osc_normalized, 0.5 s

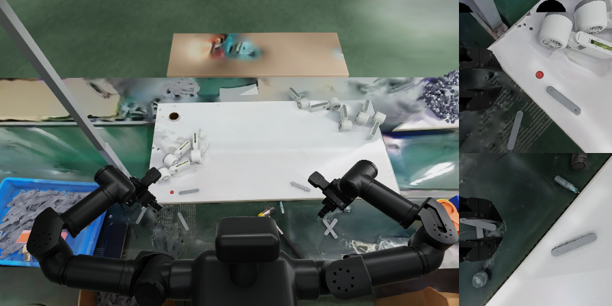R 308 -380 34, 0 0 -100, 65 -76 0, 27. L 358 357 34, 12 -11 -99, -69 -72 0, 28. Camera -98 33 1222, 52 0 -86, -2 -100 -1

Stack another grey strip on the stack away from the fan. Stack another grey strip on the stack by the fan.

[-0.326, -0.194, -0.035, 0.002, -0.006, -0.233, 0.48, -0.175, 0.331, -0.035, -0.056, -0.075, 0.393, 0.48]
